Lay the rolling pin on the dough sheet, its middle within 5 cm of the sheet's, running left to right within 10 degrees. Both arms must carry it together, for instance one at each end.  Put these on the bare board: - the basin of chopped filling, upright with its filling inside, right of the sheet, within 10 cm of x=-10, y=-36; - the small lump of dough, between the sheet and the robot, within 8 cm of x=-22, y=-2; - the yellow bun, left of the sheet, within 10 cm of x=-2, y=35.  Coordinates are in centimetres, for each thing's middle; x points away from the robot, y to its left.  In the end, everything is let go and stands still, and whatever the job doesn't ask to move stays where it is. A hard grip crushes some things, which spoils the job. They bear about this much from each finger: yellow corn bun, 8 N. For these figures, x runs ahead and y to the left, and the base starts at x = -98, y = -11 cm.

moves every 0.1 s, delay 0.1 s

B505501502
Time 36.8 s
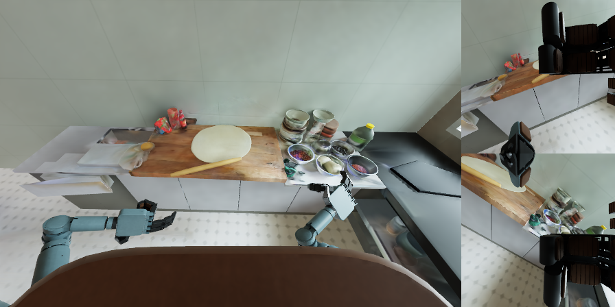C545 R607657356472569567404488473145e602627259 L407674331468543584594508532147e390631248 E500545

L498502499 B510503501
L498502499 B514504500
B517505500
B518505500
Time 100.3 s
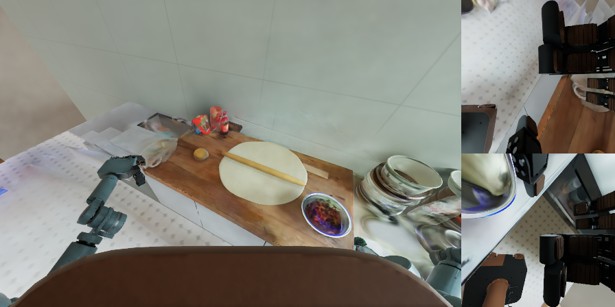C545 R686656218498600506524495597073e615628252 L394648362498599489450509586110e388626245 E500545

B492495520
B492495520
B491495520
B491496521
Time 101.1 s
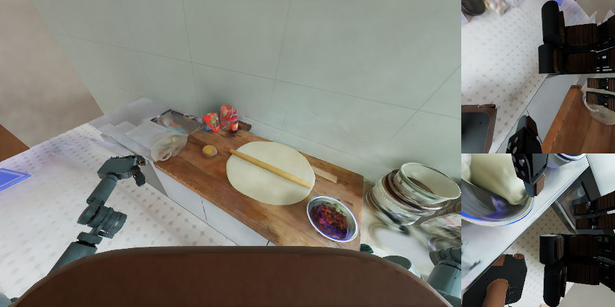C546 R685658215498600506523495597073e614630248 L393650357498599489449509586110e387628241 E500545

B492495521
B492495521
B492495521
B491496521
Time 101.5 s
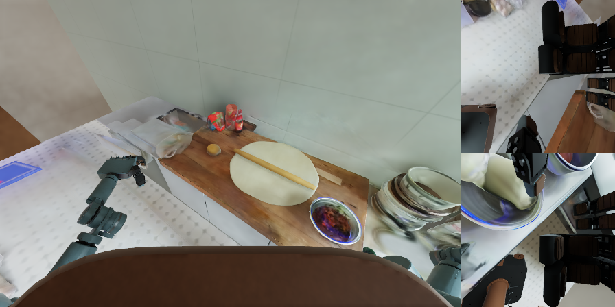C544 R684657220498600506522495597073e612629252 L390649359499599489448509585110e386628243 E500545

B491496521
B491496521
B491495521
B491495521
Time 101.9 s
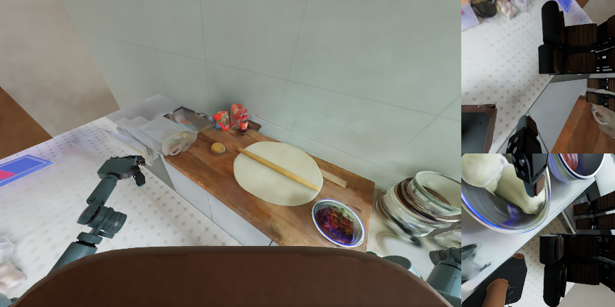C545 R684657216498600506523495597073e612629250 L391648359498599489449509586110e386627242 E500545

B491495521
B491495520
B492496520
B492496521
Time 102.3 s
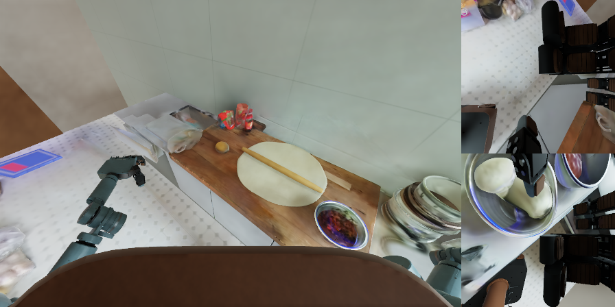C545 R686656216498600506524495597073e614628250 L394648360498599489450509586110e388626244 E500545

B492496521
B491495521
B491495521
B491495521
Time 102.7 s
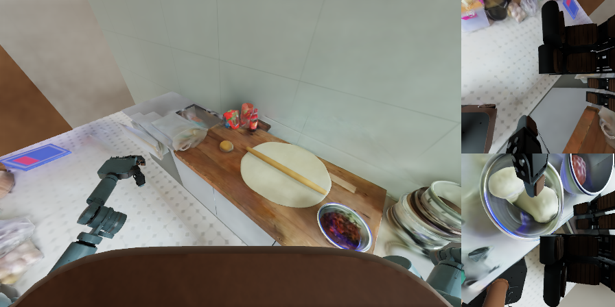C545 R686656216498600506524495597073e615628250 L394648360498599489450509586110e388626244 E500545

B491495521
B491496520
B491496521
B493497515
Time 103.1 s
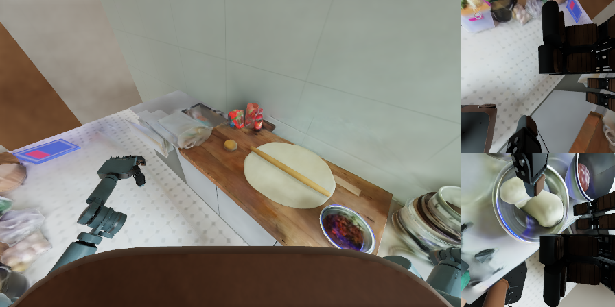C545 R684655220498600506523495597073e613627253 L392646362498599489449509586110e386625246 E500545

B496498509
hold
hold
hold
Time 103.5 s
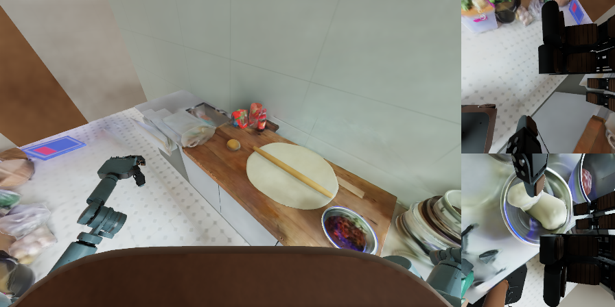C545 R683658215498600506524495597073e612629249 L392649360498599489450509586110e385628244 E500545

hold
hold
R501503501500501500527
R502506502500502500527
